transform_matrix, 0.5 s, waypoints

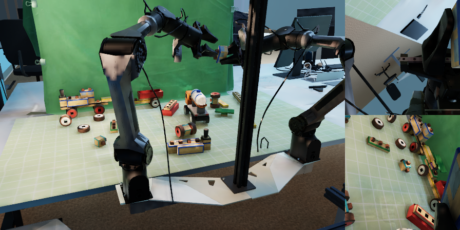R 245 -106 323, 56 75 -35, 72 -23 66, 31. L 195 -31 368, 5 -90 -43, 70 -27 66, 53. Camera -689 424 499, 88 -31 -36, -33 -94 0
right matrix: -0.410 0.716 0.565 0.245 0.621 -0.234 0.748 -0.106 0.668 0.658 -0.349 0.323; gripper: 0.031
left matrix: 0.716 0.696 0.055 0.195 0.334 -0.273 -0.902 -0.031 -0.613 0.664 -0.428 0.368; gripper: 0.053

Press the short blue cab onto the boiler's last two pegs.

right matrix: -0.411 0.717 0.563 0.245 0.622 -0.232 0.748 -0.106 0.667 0.658 -0.350 0.323; gripper: 0.018
left matrix: 0.698 0.712 0.078 0.218 0.335 -0.228 -0.914 -0.044 -0.633 0.665 -0.398 0.368
